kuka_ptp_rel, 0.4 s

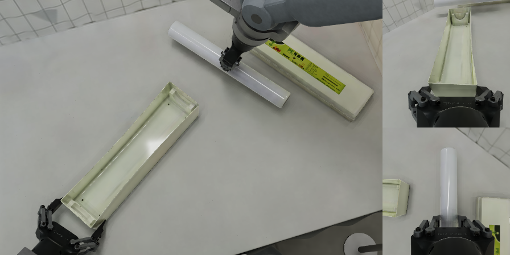R joints 42 65 -119 93 122 -32 6, 493 -171 77, 13 10 -99, 61 -79 0, 37. L joints 119 -46 -37 -118 -11 10 24, 283 206 24, 55 -52 -65, -75 -65 -12, 92. Camera 103 32 1021, 28 -8 -96, -28 -96 0

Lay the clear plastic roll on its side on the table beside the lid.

R: PTP_REL {A1 -2.89, A2 2.89, A3 -3.54, A4 -3.08, A5 2.20, A6 4.39, A7 -0.93}
R: GRIP(0.0)
L: GRIP(50.5)
